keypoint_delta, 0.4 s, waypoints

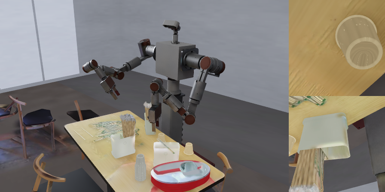R -212 669 1831, 55 84 -5, 11 -1 99, 82. L 77 807 1577, 3 100 0, 35 -1 94, 70. Camera 933, 0 34 94, 100 0 0

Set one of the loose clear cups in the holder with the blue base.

R501500500499499495500499504 L515505521500500498500500498
